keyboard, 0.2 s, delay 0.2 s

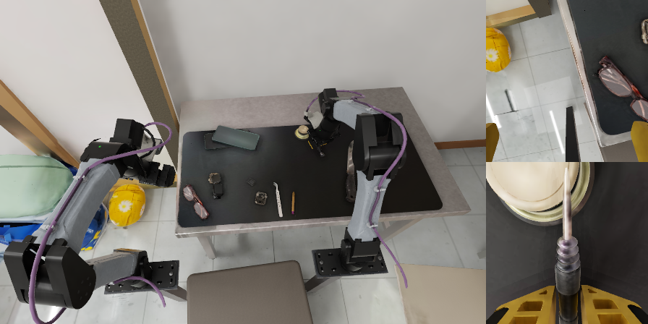R 269 838 600, -6 99 15, 92 0 39, 13. L -280 699 390, 6 94 33, 98 0 -19, 92. Camera 861, -1 85 53, 100 2 0

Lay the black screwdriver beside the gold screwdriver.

R> a9 r17 s30 e5 x13
